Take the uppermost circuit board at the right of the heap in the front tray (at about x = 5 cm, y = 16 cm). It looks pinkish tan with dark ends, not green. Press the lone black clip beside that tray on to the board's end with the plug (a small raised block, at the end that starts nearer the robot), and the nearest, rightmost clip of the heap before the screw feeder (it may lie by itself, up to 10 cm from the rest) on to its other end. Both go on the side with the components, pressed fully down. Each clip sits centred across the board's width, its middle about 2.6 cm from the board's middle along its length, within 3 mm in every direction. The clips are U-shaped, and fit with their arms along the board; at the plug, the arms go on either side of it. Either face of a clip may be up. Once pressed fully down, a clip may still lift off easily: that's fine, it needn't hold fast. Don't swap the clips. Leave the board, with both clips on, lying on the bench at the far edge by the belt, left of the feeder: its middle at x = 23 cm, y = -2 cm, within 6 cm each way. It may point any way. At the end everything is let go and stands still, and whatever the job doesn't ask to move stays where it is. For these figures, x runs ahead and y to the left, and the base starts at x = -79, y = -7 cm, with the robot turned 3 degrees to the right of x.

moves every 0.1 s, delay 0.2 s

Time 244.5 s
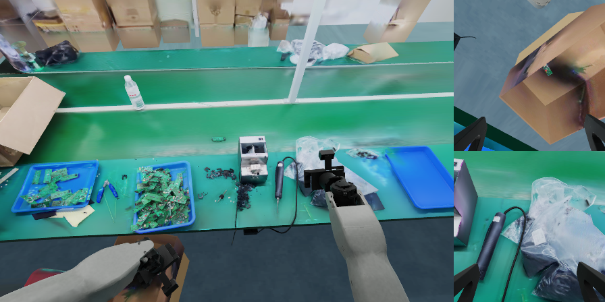C554 R588679362505562578599487504089e584648211 L445722285500600500424500435089e381608221 E500553

B520498500
B520499500
B520499500
B520499500
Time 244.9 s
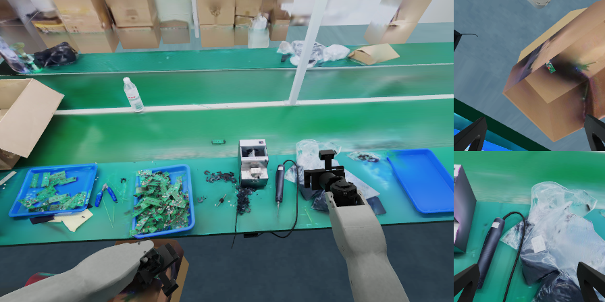C554 R589683363505562578599487504089e585653212 L446726286500600500425500434089e382612221 E500553

B520499500
B520499500
B520499500
B520498500
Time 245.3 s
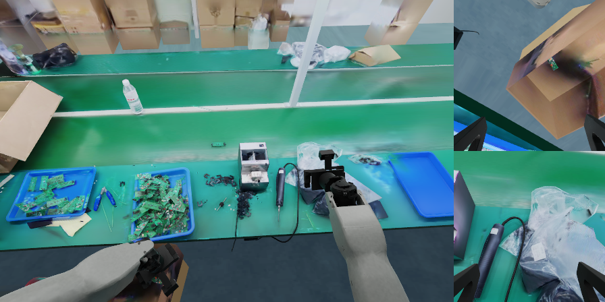C553 R583677368505562578599487504089e579646217 L440720291500600500424500435089e376606226 E500553

B520498500
B520498500
B520499500
B520499500
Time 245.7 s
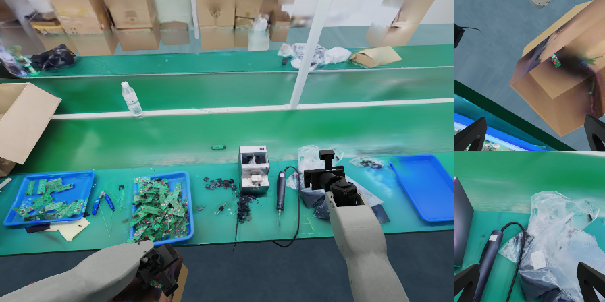C553 R585681364506562578599487503089e579650213 L441724288500600500424500435089e376610224 E500553

B520499500
B520499500
B520499500
B520498500
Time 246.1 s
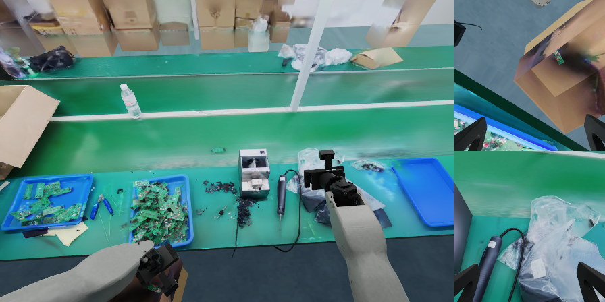C553 R585680362506562578599487503089e579649211 L441723287500600500424500435089e376609223 E500553

B519498500
B519498500
B520499500
B520499500
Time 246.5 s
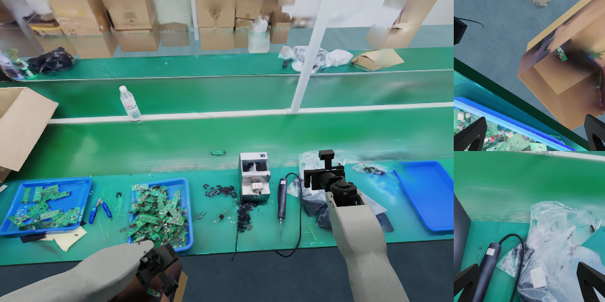C553 R587678366505562578599487504089e583647215 L444721289500600500424500435089e380606225 E500553

B520499500
B520499500
B520499500
B520498500
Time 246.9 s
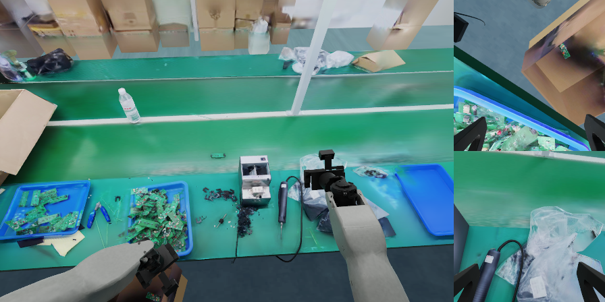C553 R584679368504562578599487506089e583649217 L443722289500600500426500433089e380608223 E500553

B520498500
B520498500
B520499500
B520499500
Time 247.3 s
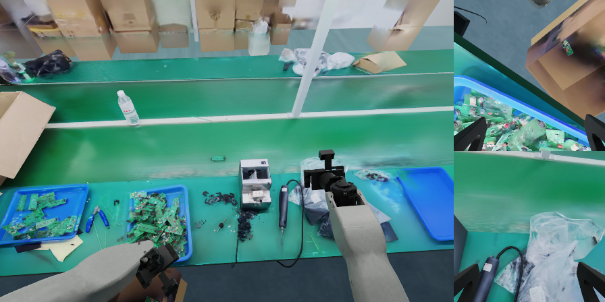C553 R589684368505562578599487504089e585653217 L446727291500600500424500434089e382613226 E500553

B520499500
B520499500
B520499500
B520499500
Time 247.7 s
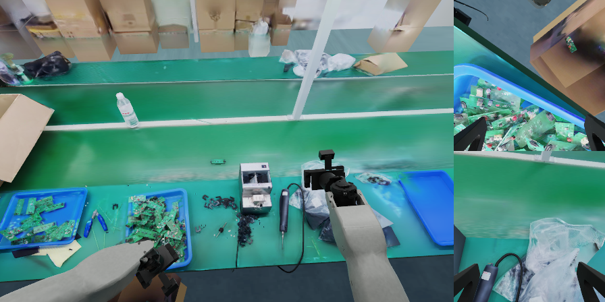C554 R581684363505562578599487504089e577654212 L438727287500600500424500435089e374613223 E500553

B520498500
B520498500
B520498500
B520499500
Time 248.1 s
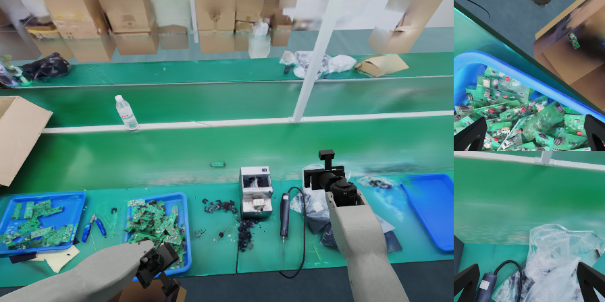C553 R587680364505562578599487504089e583649213 L444723288500600500424500435089e380609223 E500553

B520499500
B520499500
B520499500
B520499500
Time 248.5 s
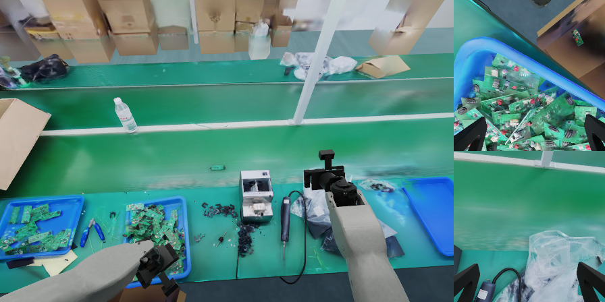C554 R587683363506562578599487504089e582653212 L444726288500600500424500435089e379612223 E500553

B520499500
B520498500
B520498500
B519498500
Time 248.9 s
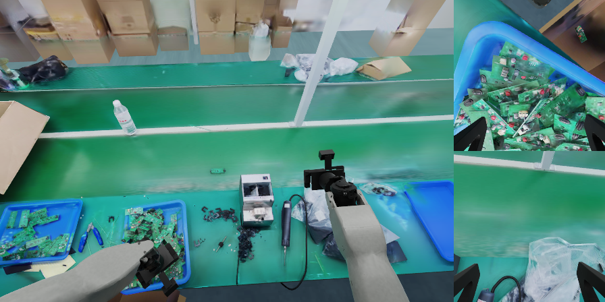C552 R585674365506562578599487503089e579644214 L441717290500600500424500435089e376603225 E500553

B519499500
B519499500
B520499500
B520499500
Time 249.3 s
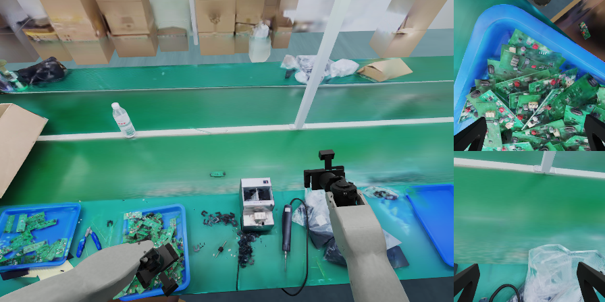C554 R587682364505562578599487504089e583651213 L444725287500600500424500435089e380611222 E500553

B520499500
B520498500
B520498500
B520498500
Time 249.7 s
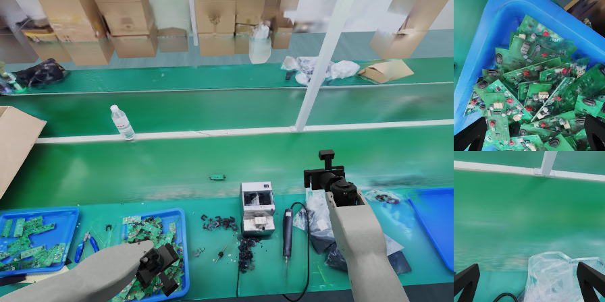C553 R580682362505562578599487504089e576651211 L437725286500600500424500435089e373610221 E500553

B520499500
B520499500
B520499500
B520499500
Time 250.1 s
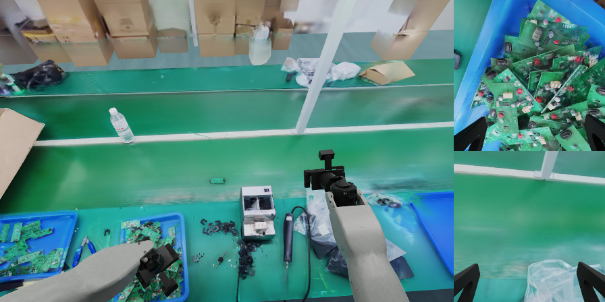C553 R587679363505562578599487504089e583649212 L444722286500600500425500434089e380608221 E500553

B520499500
B520499500
B520498500
B515498500
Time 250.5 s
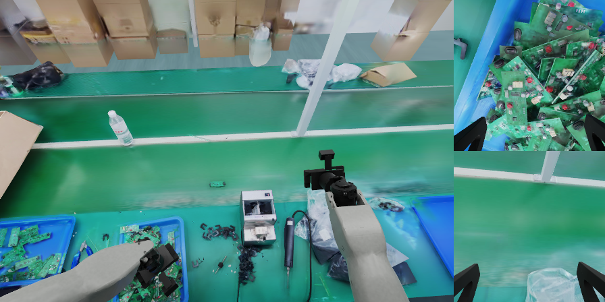C554 R588682365505562578599487505089e584651214 L445725288500600500425500434089e381610223 E500553

B510498500
B505499500
hold
hold
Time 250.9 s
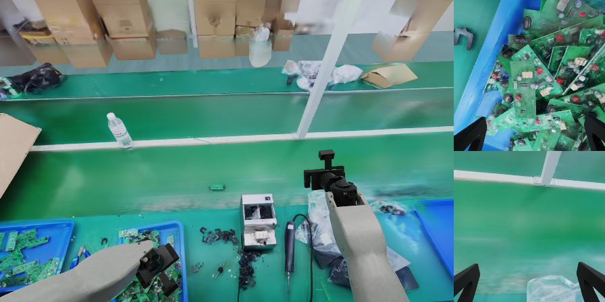C554 R584683360506562578599487504089e579652209 L441726284500600500424500435089e376612219 E500553

hold
L506508499503498505460
L511515497505497509460
L516516495505498507472
L516516493502499503482
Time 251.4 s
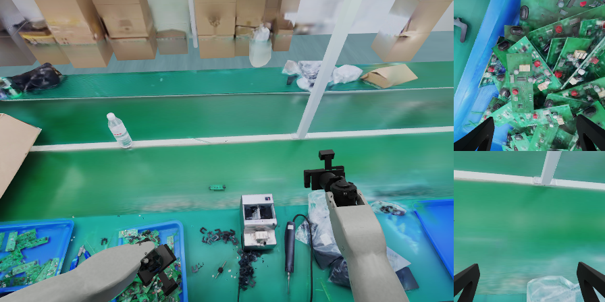C554 R584683360506562578599487504089e579652209 L439728285491600505426497433054e378613219 E500553

L506513497501499503491
L501511500
L498509501
L498509501
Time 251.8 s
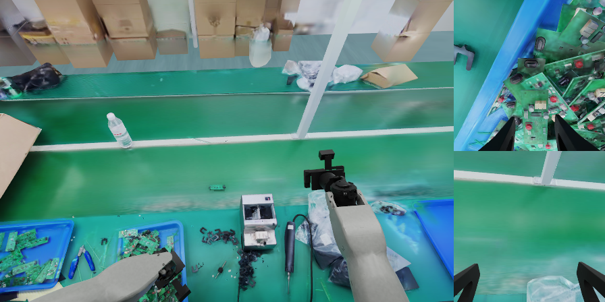C554 R584683360506562578599487504089e579652209 L447733282489599506426496433036e383619220 E500553

L498508501
L498506501
L501506501
L501507501
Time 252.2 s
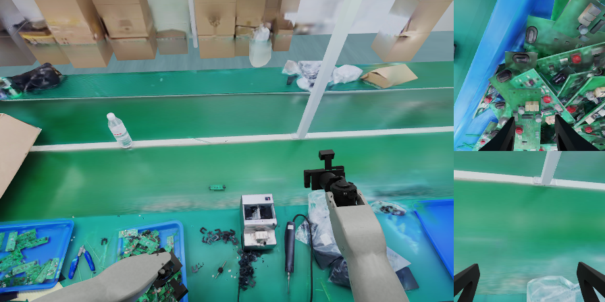C554 R584683360506562578599487504089e579652209 L443736282487599506427494432036e384620220 E500553

L501505501
L501503501
hold
hold
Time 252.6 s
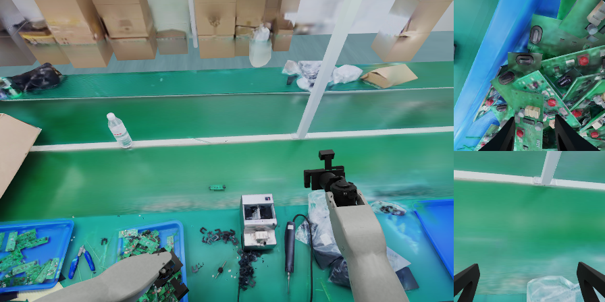C554 R584683360506562578599487504089e579652209 L444737283487599506427495432036e384620220 E500553

hold
hold
hold
hold
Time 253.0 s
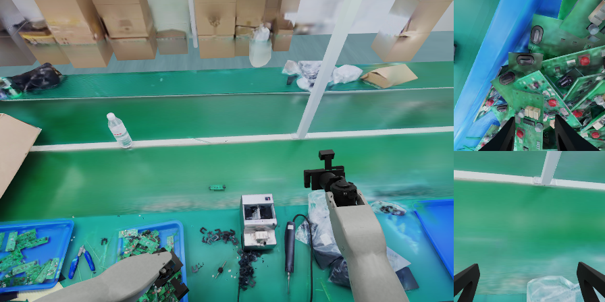C554 R584683360506562578599487504089e579652209 L444737283488599506427495432036e384621220 E500553

hold
hold
hold
L499496500
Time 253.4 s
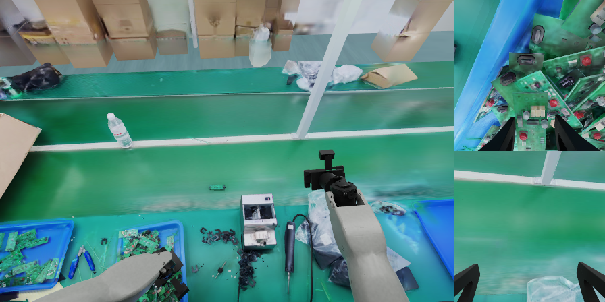C554 R584683360506562578599487504089e579652209 L444737283488599506427495432036e384620220 E500553

L499492500
L499481501499500498506
L500471502497500495506
L496461503495500492511
L492455507495500492508
L492470506497500496505
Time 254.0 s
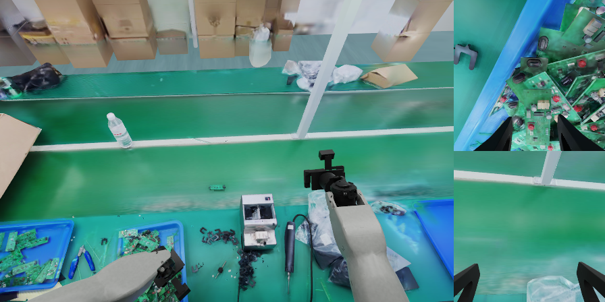C554 R584683360506562578599487504089e579652209 L447729283496600503426499433045e381617220 E500553

L495488502
L497498498
L503500494
L502499497
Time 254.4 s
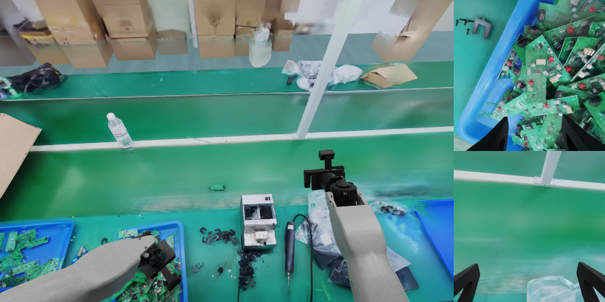C554 R584683360506562578599487504089e579652209 L443720286499600502426500433049e376611220 E500553

hold
hold
L503512496501499504492
L505523493503499507492
L509521493503500505500
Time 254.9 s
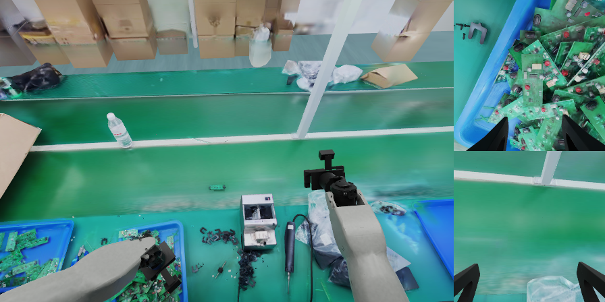C554 R584683360506562578599487504089e579652209 L443721285497600501426499432046e377612220 E500553

L508518492501500503500
L503517497501499504500
L500516500502499504500
L500511500
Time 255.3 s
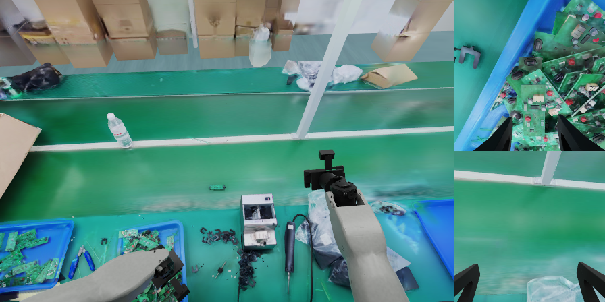C554 R584683360506562578599487504089e579652209 L446730281491600503426495433041e381617220 E500553

L501508501
L500508499
L499509500
L498508501
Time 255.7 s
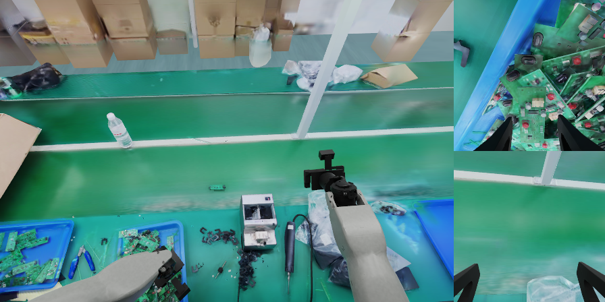C554 R584683360506562578599487504089e579652209 L446733282489599504427494432041e383619220 E500553

L499508501
L500508501
L500506500
L500503500
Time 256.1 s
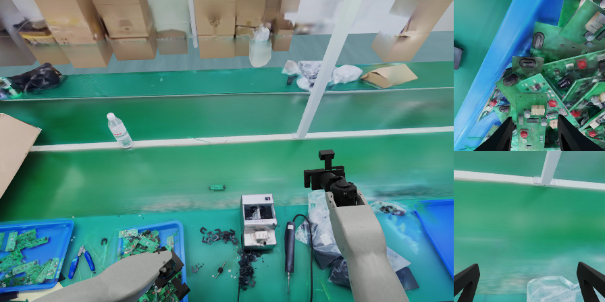C554 R584683360506562578599487504089e579652209 L445736282488599504427494431041e384620220 E500553

hold
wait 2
L500501500501500500495
L500501500501500500495
L500501500500500500492
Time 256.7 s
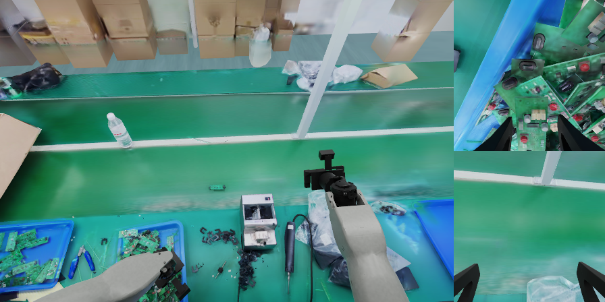C554 R584683360506562578599487504089e579652209 L445737282488599504427494432040e385621220 E500553

L500500499500500500492
L500500500500500500492
L501500500500500500492
L501500499500500500492
